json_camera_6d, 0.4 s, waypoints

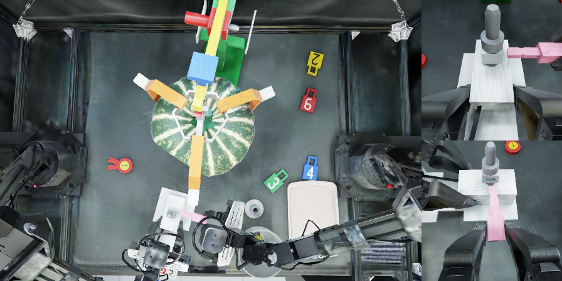R -23 202 716, -73 -15 66, 26 -96 7, 19. L -108 221 746, 21 -70 68, 97 25 -4, 46. Camera 853, 0 -9 -100
{"right": {"position": [-0.023, 0.202, 0.716], "rotation": [-0.625, -0.229, -0.747, 0.264, -0.962, 0.074], "gripper": 0.019}, "left": {"position": [-0.108, 0.221, 0.746], "rotation": [0.147, -0.664, -0.734, 0.966, 0.254, -0.037], "gripper": 0.046}}

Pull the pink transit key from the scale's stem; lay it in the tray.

{"right": {"position": [-0.002, 0.208, 0.712], "rotation": [-0.624, -0.223, -0.749, 0.257, -0.964, 0.073], "gripper": 0.007}, "left": {"position": [-0.109, 0.220, 0.746], "rotation": [0.148, -0.659, -0.737, 0.966, 0.256, -0.034], "gripper": 0.034}}
